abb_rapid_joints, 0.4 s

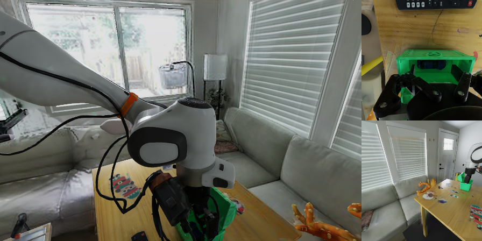R joints 0 5 -22 -124 4 129 -23, 513 -204 39, 1 0 -100, 1 100 0, 85. Camera 315 -482 480, 46 81 -37, 86 -50 -2
MoveAbsJ [0.1,4.6,-22.1,-123.8,3.8,129.4,-23.4], vmax, fine, tool0;
g_MoveTo 85.2;

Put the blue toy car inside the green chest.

MoveAbsJ [0.4,-1.2,-22.3,-117.8,0.6,117.6,-21.4], vmax, fine, tool0;
g_MoveTo 85.3;
